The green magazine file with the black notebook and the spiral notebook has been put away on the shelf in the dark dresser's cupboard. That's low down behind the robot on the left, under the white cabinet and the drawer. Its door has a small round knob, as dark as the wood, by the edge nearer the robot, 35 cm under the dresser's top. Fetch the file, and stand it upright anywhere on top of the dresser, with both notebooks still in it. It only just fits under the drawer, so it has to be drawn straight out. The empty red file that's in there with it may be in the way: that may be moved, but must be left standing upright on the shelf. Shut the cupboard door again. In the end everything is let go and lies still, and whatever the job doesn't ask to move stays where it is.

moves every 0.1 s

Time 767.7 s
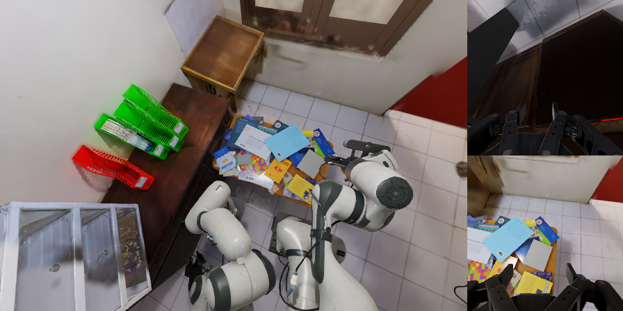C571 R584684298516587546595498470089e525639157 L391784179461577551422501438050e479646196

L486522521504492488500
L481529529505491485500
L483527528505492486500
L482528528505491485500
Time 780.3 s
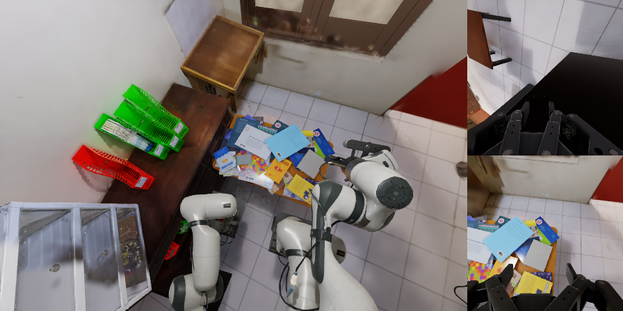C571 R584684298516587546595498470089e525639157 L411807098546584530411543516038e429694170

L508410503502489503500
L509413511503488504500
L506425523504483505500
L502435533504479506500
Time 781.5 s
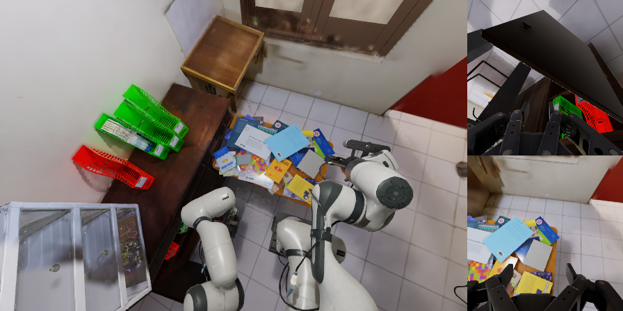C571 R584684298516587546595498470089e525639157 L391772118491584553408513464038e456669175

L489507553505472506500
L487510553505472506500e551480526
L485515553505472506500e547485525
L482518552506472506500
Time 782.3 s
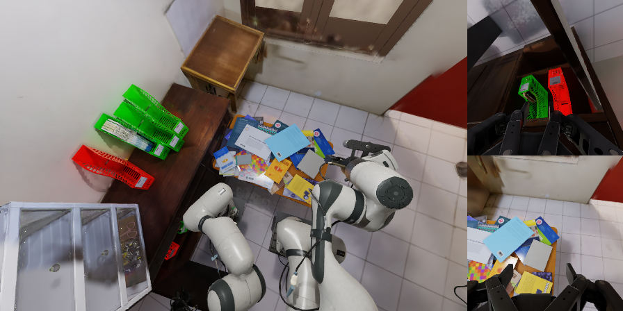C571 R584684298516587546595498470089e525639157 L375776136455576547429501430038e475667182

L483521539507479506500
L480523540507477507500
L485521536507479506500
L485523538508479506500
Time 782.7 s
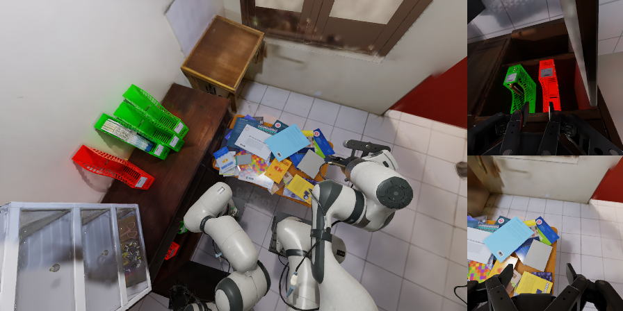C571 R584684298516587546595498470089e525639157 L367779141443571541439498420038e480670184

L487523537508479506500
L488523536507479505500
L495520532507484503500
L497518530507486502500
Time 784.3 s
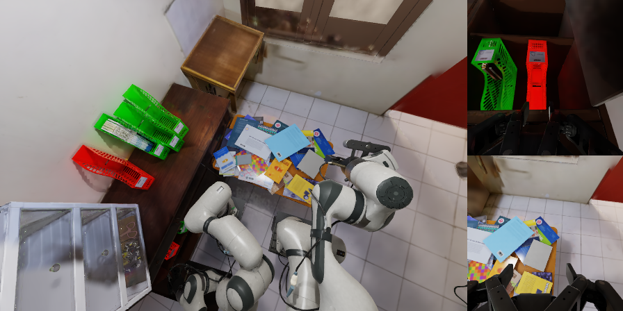C571 R584684298516587546595498470089e525639157 L352785153423558525466496406038e486683185

L515511517505495498500
L513510517504496498500
L509506514503498498500
L504502509
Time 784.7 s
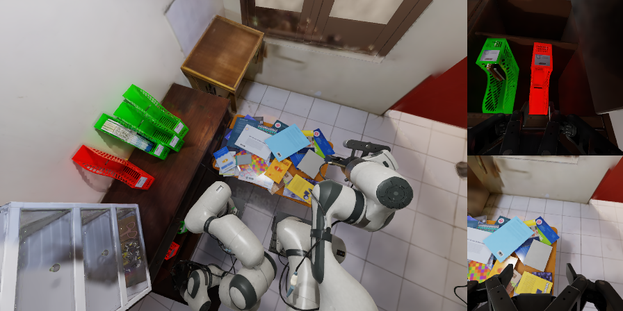C571 R584684298516587546595498470089e525639157 L355788156422558524470500405038e488683186

L501499503
hold
L500499498
L500499498
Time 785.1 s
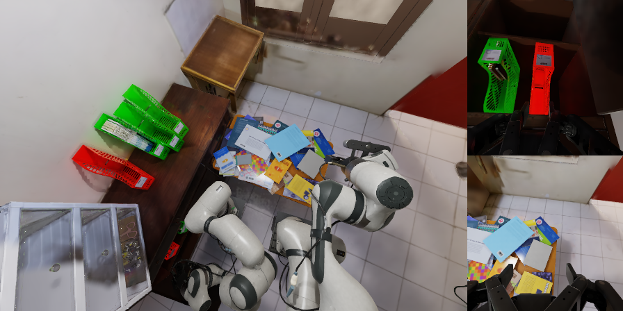C571 R584684298516587546595498470089e525639157 L355788157422558524471501404038e488682187

hold
hold
hold
hold
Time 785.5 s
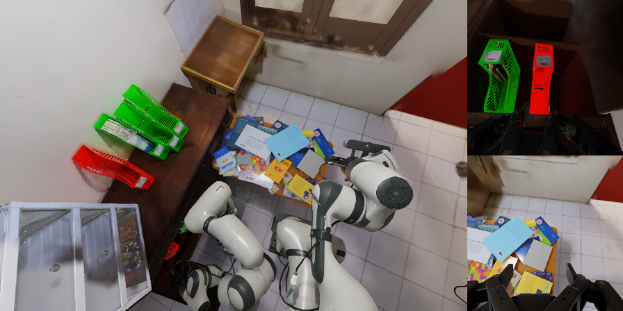C571 R584684298516587546595498470089e525639157 L355788157423559525470500405038e487681186

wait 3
L500503501e501504500
L500508507502502501500e499505498
L500516516504504502500e495508495
L499525527506508503500e491511492
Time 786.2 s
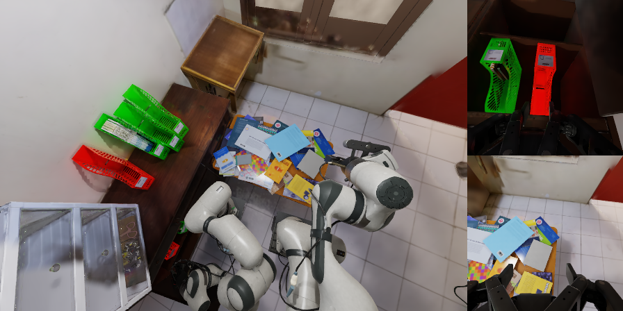C571 R584684298516587546595498470089e525639157 L355788158423559526470502405038e487681186

L498532537507511505500e486514488
L497536544508513507500e482518485
L494537548509513510500e478521484
L492535551509512513500e476524483
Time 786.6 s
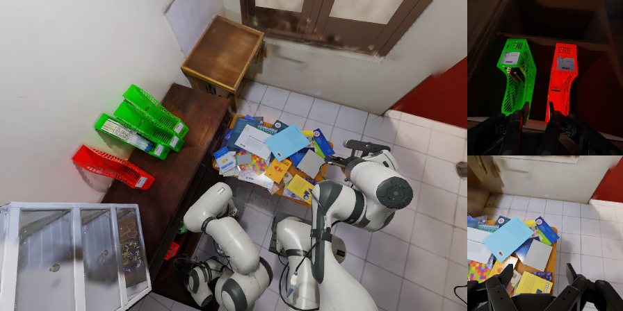C571 R584684298516587546595498470089e525639157 L356798172424552540459511409038e481683182

L490533551509511516500e474527483
L489529550508509518500e473529483
L488526545507506520500e473530485
L487522539506503520500e472529486
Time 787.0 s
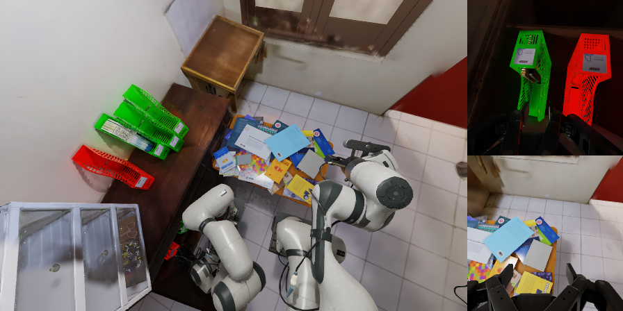C571 R584684298516587546595498470089e525639157 L354806188422537550451513414038e473687177

L487519531504500520500e473528488
L487517524502498519500e474527489
L488516517499496518500e475525491
L489515511498494516500e478523493
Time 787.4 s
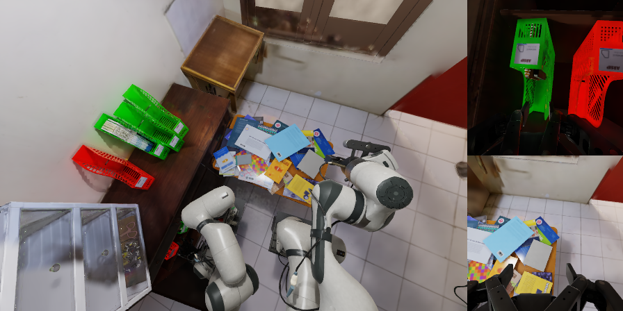C571 R584684298516587546595498470089e525639157 L351810195416523549452509413038e466691174

L491514507497494514500e481521494
L492512504497495512500e485519496
L494509502497496510500e490517498
L496506502498497508500e494514499
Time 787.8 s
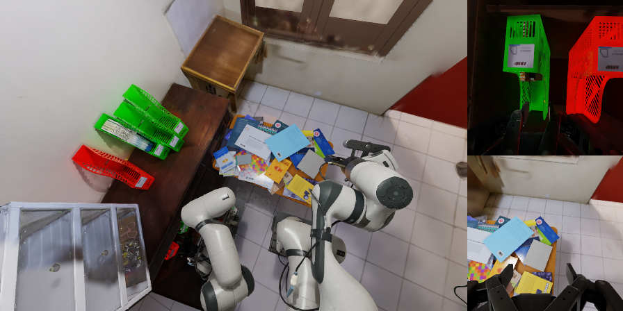C571 R584684298516587546595498470089e525639157 L349812195412518544455503411038e461694172

L497504502499498506500
L498503503499499505500
L498503504499500505500
L499503505500500504500
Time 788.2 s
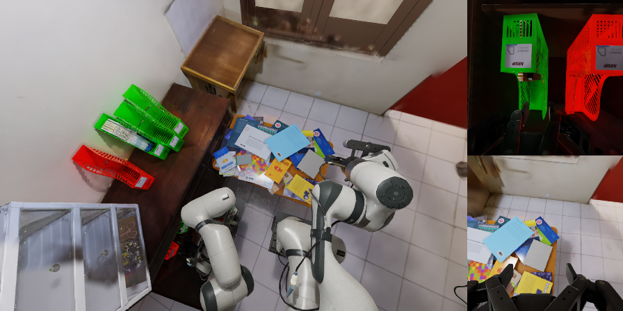C571 R584684298516587546595498470089e525639157 L349812195411516543456502410038e461694172

L499504504500500503500
L499504503
L498502501
hold
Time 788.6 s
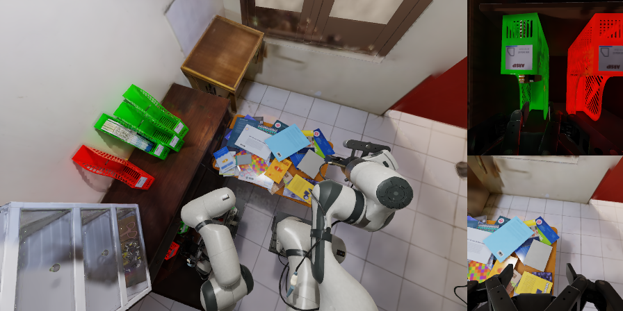C571 R584684298516587546595498470089e525639157 L349813196411514543456500410038e460697172

hold
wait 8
L493499504501500501500
L486499507501499503500
L472500513502498505500
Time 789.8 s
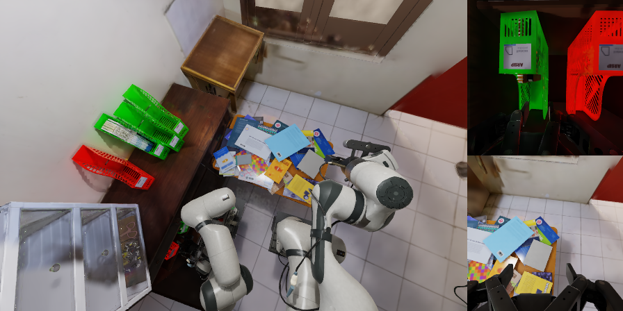C571 R584684298516587546595498470089e525639157 L348813196411513543456500410038e460697172

L461502518503497507500
L462504517503497507500
L459508517502496507500
L457511515502496506500
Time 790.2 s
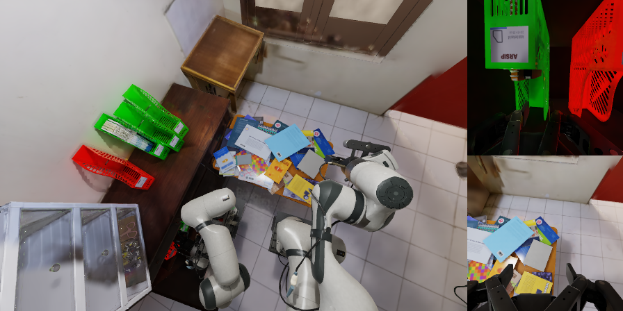C571 R584684298516587546595498470089e525639157 L337811203410505543457501410038e456704172

L459511513501496505500e477533502
L459512512501496503500e472528501
L462512511500497502500
L466510510
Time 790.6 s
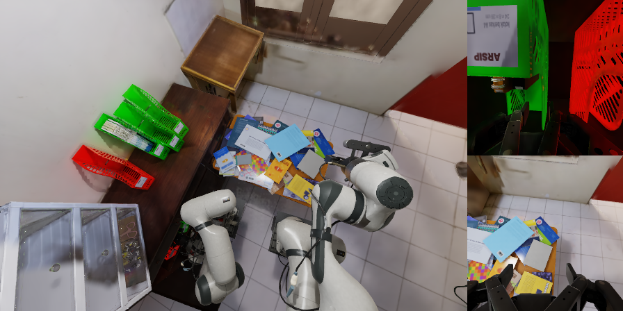C571 R584684298516587546595498470089e525639157 L326812207409501541459501409038e449710172

L475508505
L480508503e478508500
L483509502e478505500
L485508503
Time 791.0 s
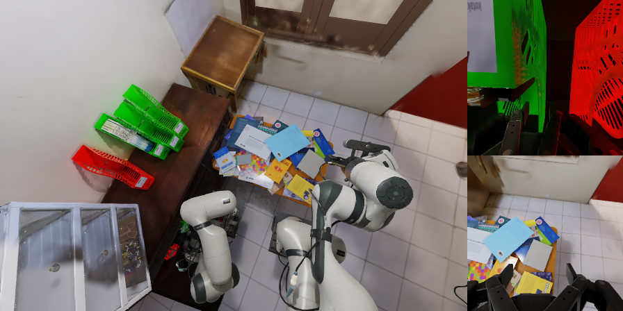C571 R584684298516587546595498470089e525639157 L320813209408500539461501408038e444712172

L487507505
L491505503e480500499
L492504502e481499500
L493504502
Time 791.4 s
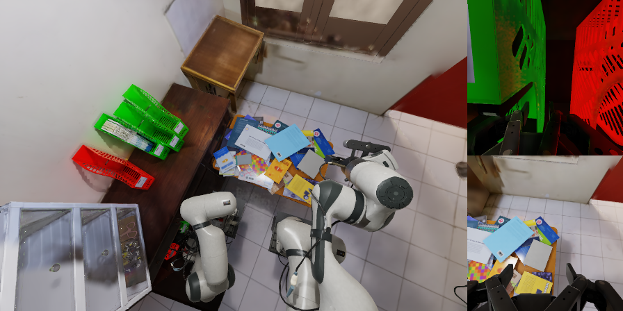C571 R584684298516587546595498470089e525639157 L317814210408500539461501408038e439712172

L494504504
L496504503
L498503501e486496500
L500502500e488496500
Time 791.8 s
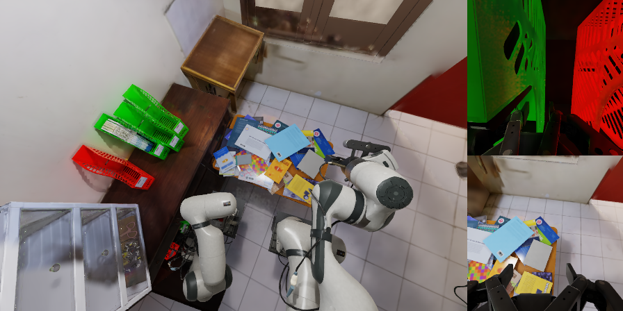C571 R584684298516587546595498470089e525639157 L315814211408500539461501408038e436712172

L502503500
L503503501
L503502500
L503502500
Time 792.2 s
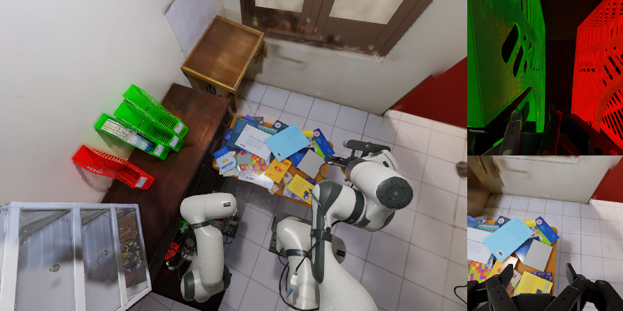C571 R584684298516587546595498470089e525639157 L315815211408501539461500408038e434711172

L502501501
hold
hold
hold
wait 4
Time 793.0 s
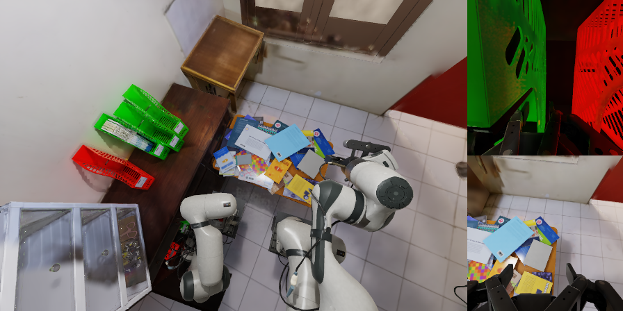C571 R584684298516587546595498470089e525639157 L315815211408501539461500408038e433711172

L500500500501500501462
L500500500501500501462
L500500500500500501465
L500501499500500500475
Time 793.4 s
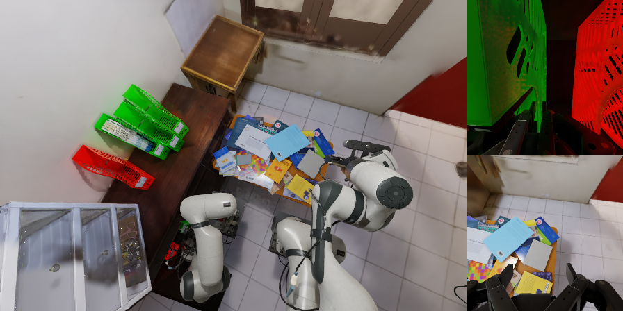C571 R584684298516587546595498470089e525639157 L315815211408500539461500408010e433711172

L500501499500500500485
L500501500500500500495
hold
hold
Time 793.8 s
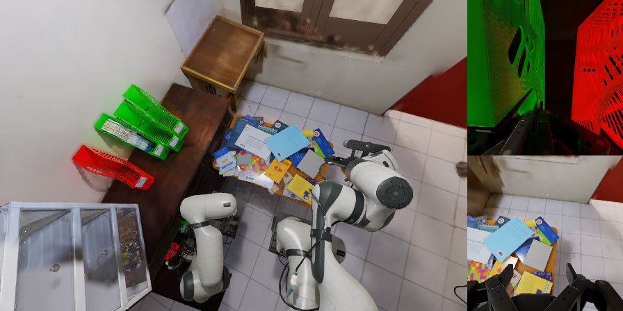C571 R584684298516587546595498470089e525639157 L315815211408500539461500408003e433710172

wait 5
L502497499501500500497
L504493498502500499497
L508493496503500499497
L512493494503500499497
L519493490504500499497e506484496
L525493488504500499497e509482496
L530493486503500499497
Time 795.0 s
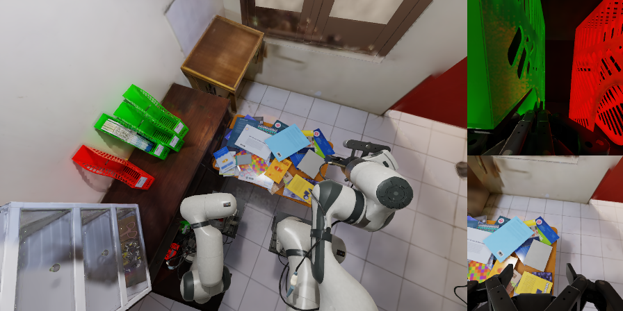C571 R584684298516587546595498470089e525639157 L318815209408499539461501408003e434709171

L531493485503501498497
L532493484503501498497
L533493485503502498497
L532493485503502498497
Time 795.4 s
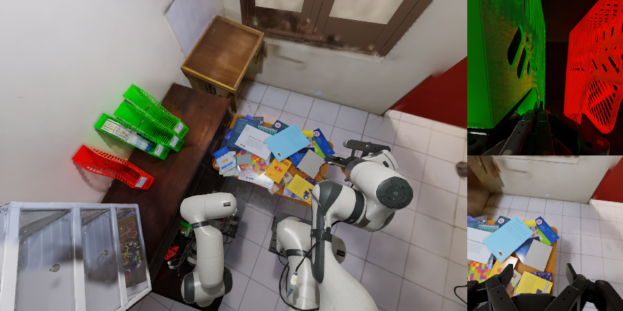C571 R584684298516587546595498470089e525639157 L325815203408500538462501408003e437707171

L532493485502502498497e524487498
L530493484502501499497e525489499
L530492483
L528492482503501499497
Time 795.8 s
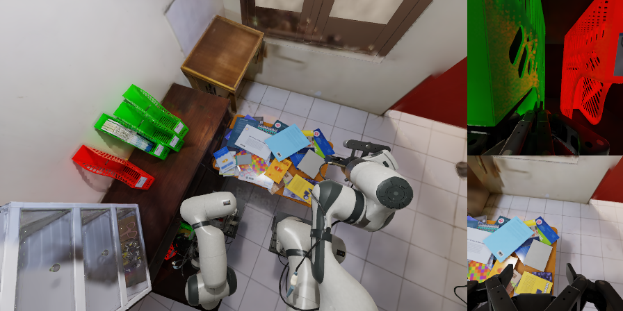C571 R584684298516587546595498470089e525639157 L332815198408500538462501408003e442705170

L526493482503501499497
L525493481503502499497e521492501
L523492480503502499497e522494501
L525492476503502499497
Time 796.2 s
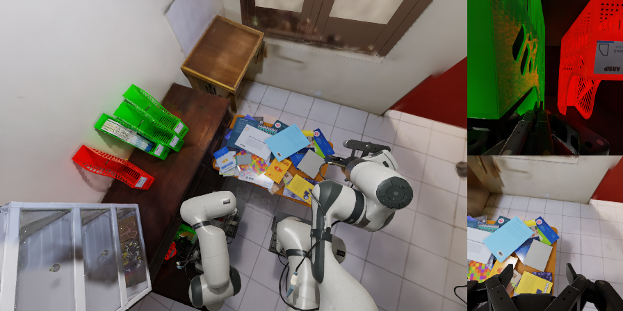C571 R584684298516587546595498470089e525639157 L339815192408501539461502408003e447704171

L526492472
L529492468
L532492465e525496504
L525491473e524499504
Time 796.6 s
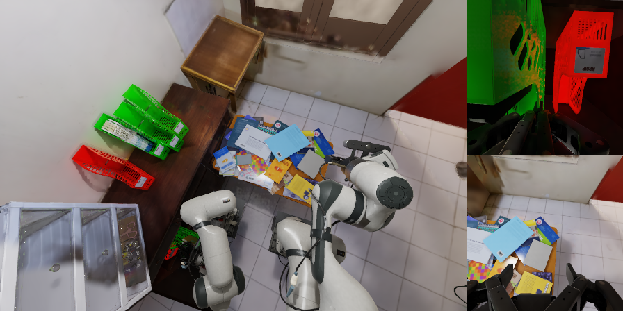C571 R584684298516587546595498470089e525639157 L346815184408502540460502408003e451703171

L528490471
L530489469503500502497
L523489476503501502497
L526488477503501502497e523502506
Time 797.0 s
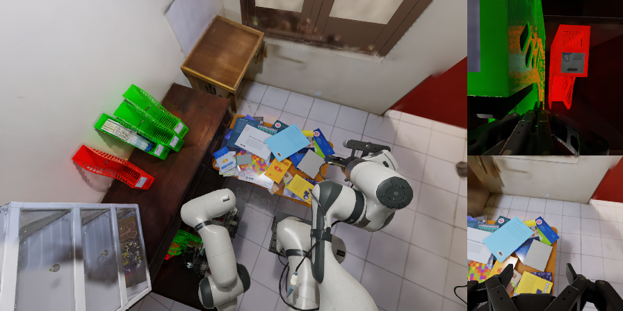C571 R584684298516587546595498470089e525639157 L355816175408503539461502408003e457703172

L529487477504502502497e525503507
L523486482504501503497
L527486479504500503497
L530486478504500504497
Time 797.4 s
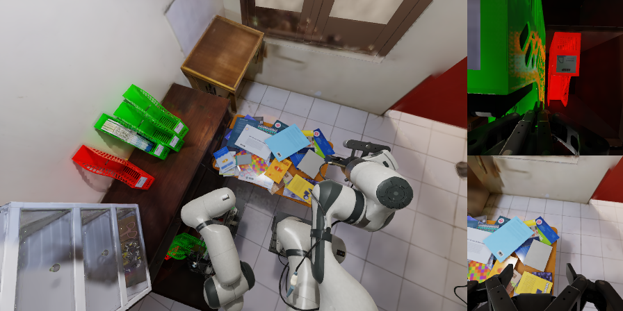C571 R584684298516587546595498470089e525639157 L363816169408504540460502408003e462703174

L523487484504501504497e523508509
L528488484504501503497e525509510
L532488482505501504497
L525486484505500504497
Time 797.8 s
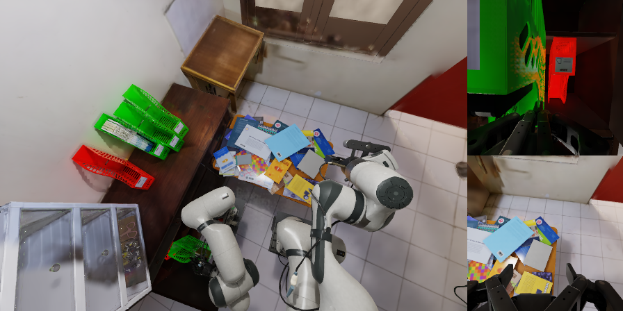C571 R584684298516587546595498470089e525639157 L372816164409505541459502409003e467704175

L528486482505500504497
L532487483504500504497e523510512
L535488483504501504497e523511513
L539474495504507504497
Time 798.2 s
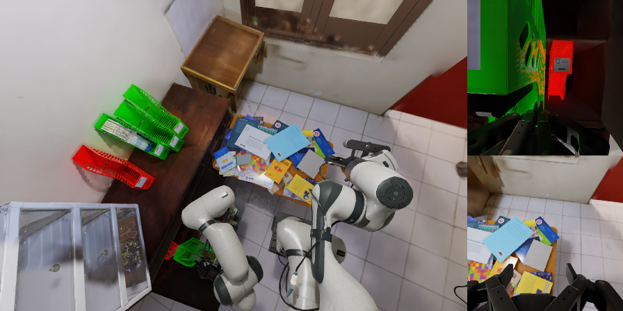C571 R584684298516587546595498470089e525639157 L383815160410504543457502410003e471705177

L540459506504512504497
L529440521504519503497
L520427531504523502497e515453503
L515415532503525500497e514441503
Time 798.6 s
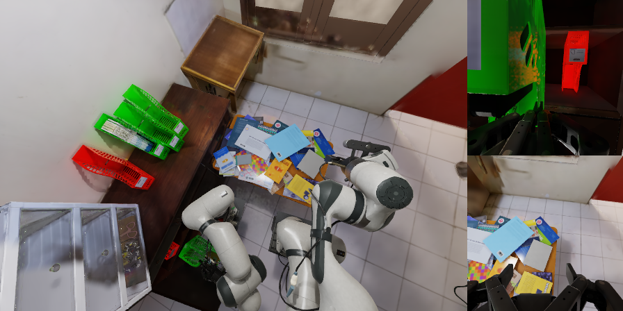C571 R584684298516587546595498470089e525639157 L392805165418501557443502418003e475700178

L508429525503518500497
L512425524503517499497
L519423520503517499497
L525414518503519499497e511444510
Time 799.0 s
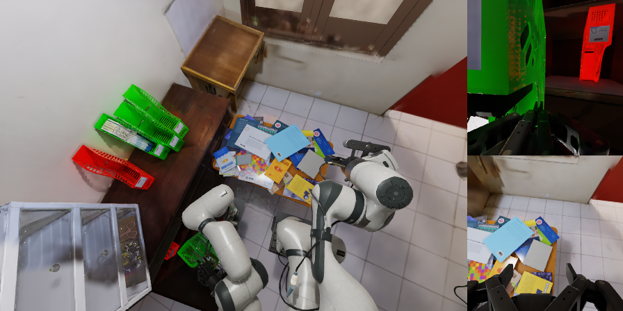C571 R584684298516587546595498470089e525639157 L395787169429500571429502429003e476689178

L520431513503514499497e513457511
L523429507502513498497
L525426505502513499497
L528418503503514499497
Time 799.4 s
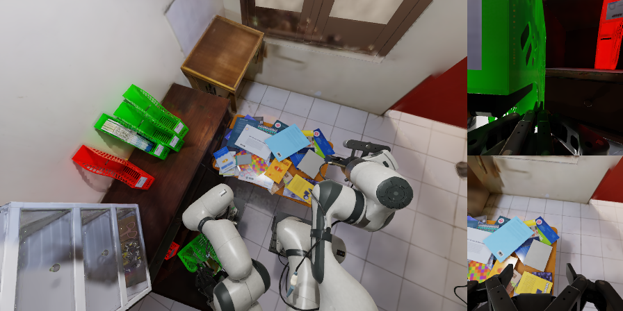C571 R584684298516587546595498470089e525639157 L401770169439500579421502439003e477678180

L529412500502515499497
L521433501502511498497
L520432500501510497497
L519430500501510498497
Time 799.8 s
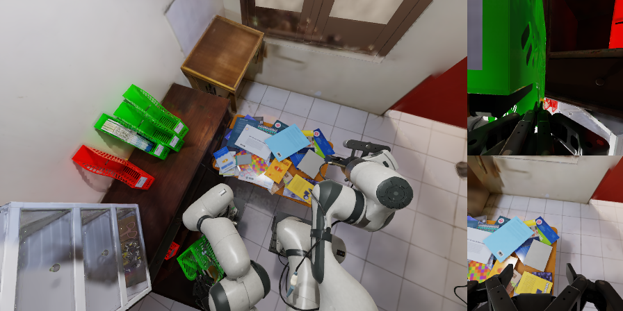C571 R584684298516587546595498470089e525639157 L407751167448500585415502448003e476668182

L518419502502511498497
L516412501502510498497
L510408504501509498497
L505430505501505498497
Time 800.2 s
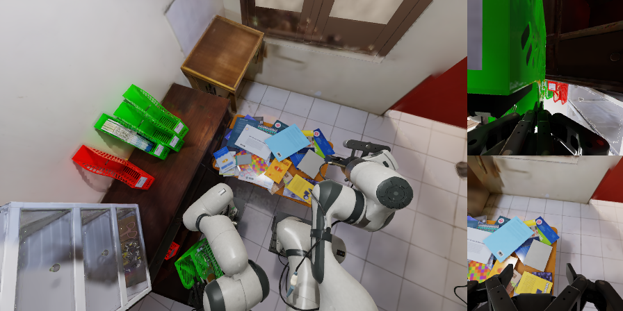C571 R584684298516587546595498470089e525639157 L411733166456500590410501456003e475659185

L499429508502504498497
L491427516503502498497
L485419523504502499497
L478416530503501499497
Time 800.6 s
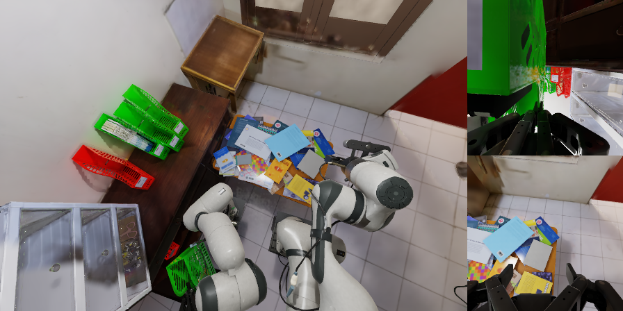C571 R584684298516587546595498470089e525639157 L409712167460501592408501460003e472648190

L483436527503500498497
L479438531502500497497
L474441534503499497497
L468436538504498497497
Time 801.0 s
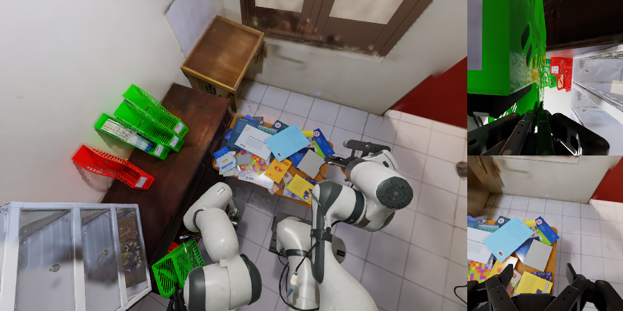C571 R584684298516587546595498470089e525639157 L404697172461501592408500461003e468638197

L475451532503498497497
L485468525502499496497
L494483517502498496497
L499489510504498498497
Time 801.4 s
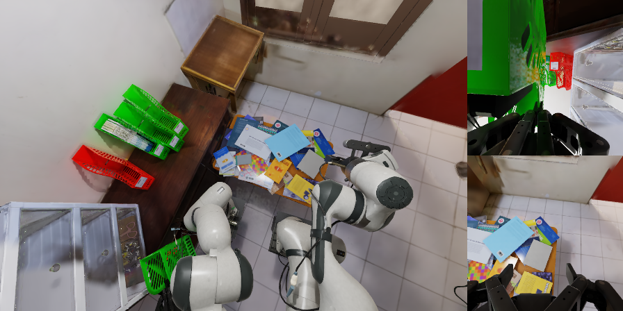C571 R584684298516587546595498470089e525639157 L398687179462503593407502462003e462629204

L500490507504497500497
L499491505504498501497
L499491505503498500497
L498493504
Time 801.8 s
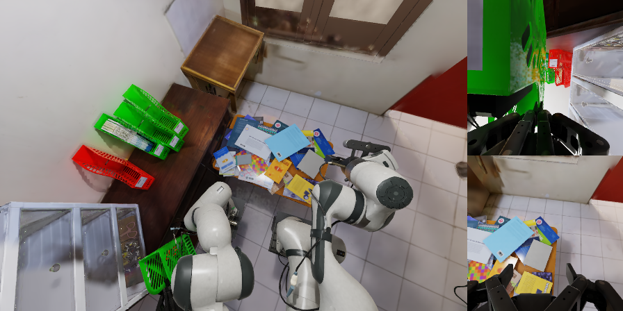C571 R584684298516587546595498470089e525639157 L398686180460500592409502460003e463628205

L498495503
L498497502
L499498501
hold
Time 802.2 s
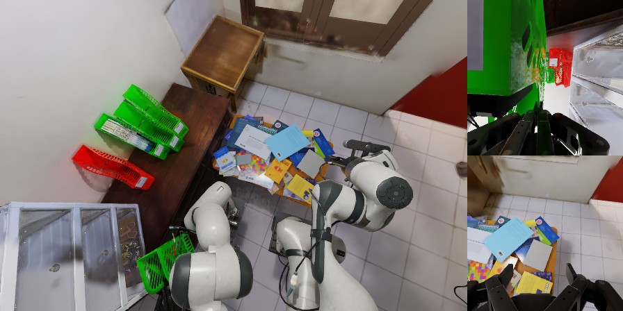C571 R584684298516587546595498470089e525639157 L397685181460500592408504460003e462627206

hold
hold
L501501499
L501501499
L501501499
L501501499
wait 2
L495495503
L489489508
L477480518499501500497
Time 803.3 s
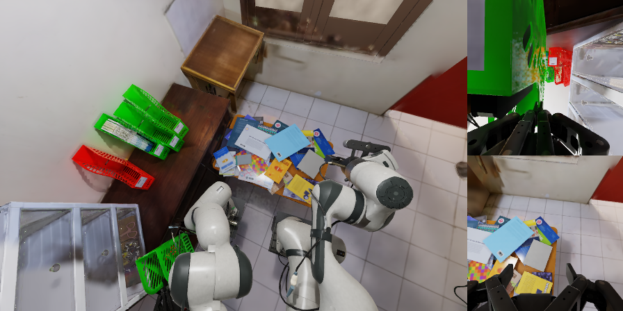C571 R584684298516587546595498470089e525639157 L397684181459499591409503460003e462627207

L467473527498502499497
L461475535496502497497
L459480539495502496497
L461487540495502495497
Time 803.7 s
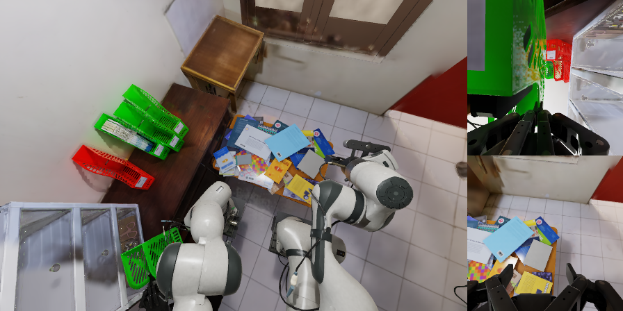C571 R584684298516587546595498470089e525639157 L385675189462499593407503462003e454621213

L472494531495501496497
L475500531495501497497
L476503533495500499497
L473504537495500500497
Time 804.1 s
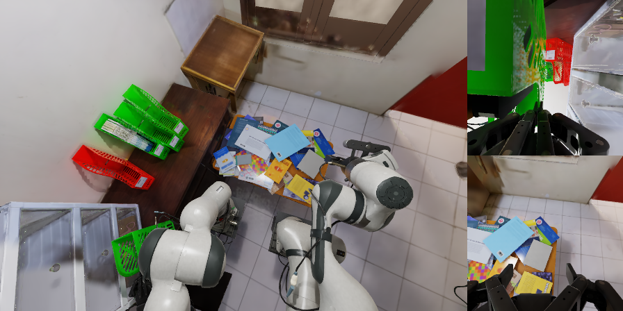C571 R584684298516587546595498470089e525639157 L377673198464502593407505464003e444616221

L478504531495500500497
L480508535495499499497
L482511538494497499497
L482513543494496499497
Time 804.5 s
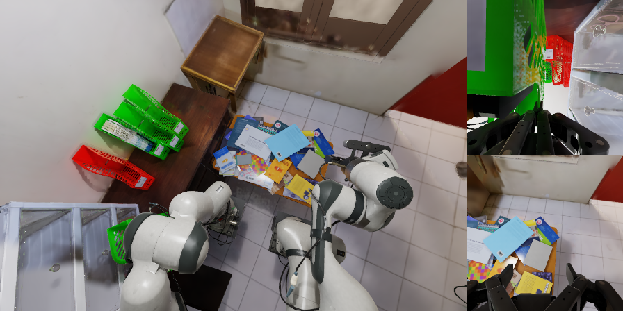C571 R584684298516587546595498470089e525639157 L370673208464503593407504464003e433613231

L486514535494496499497
L488516538494495498497
L491516541494494499497
L492514547495494500497
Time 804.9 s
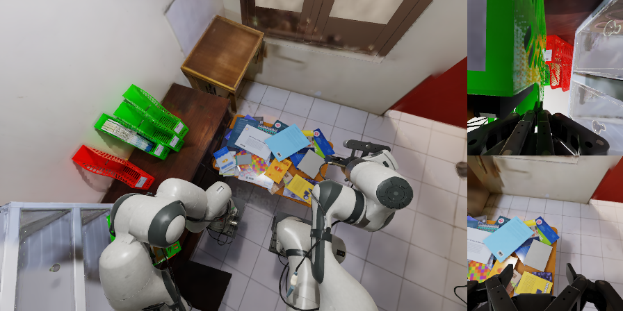C571 R584684298516587546595498470089e525639157 L366675218461504592408505460003e418613245

L495513539495495500497
L495511542495497500497
L495509544496499500497
L495506548497500501497
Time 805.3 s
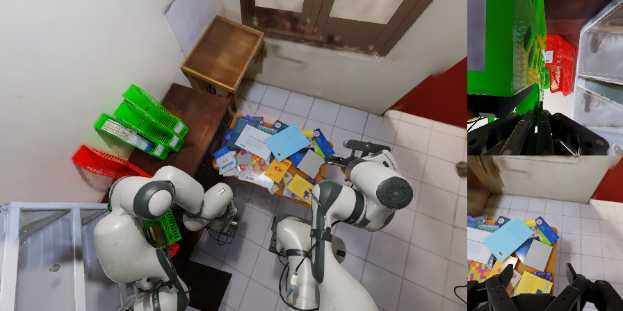C571 R584684298516587546595498470089e525639157 L364677230459506591409506458003e408616260

L497506539497500501497
L497505541496502502497
L497503542496504502497
L496501547497505502497
